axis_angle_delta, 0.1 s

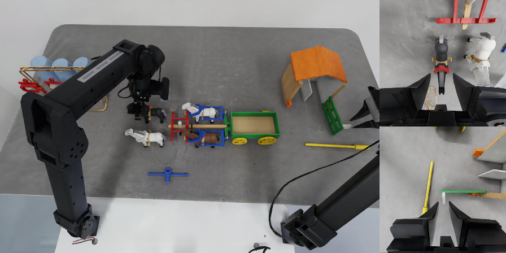R 331 -535 80, 1 37 -93, 99 9 5, 23. L 369 173 90, 0 18 -98, -100 -2 0, 52. Camera 3 -16 717, 43 3 -90, 3 -100 -2

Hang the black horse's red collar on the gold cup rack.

right position: 0.0 0.0 0.0; gripper: 2.3
left position: 0.1 0.1 -1.0; rotation: -0.62 0.76 0.16 0.5; gripper: 5.1
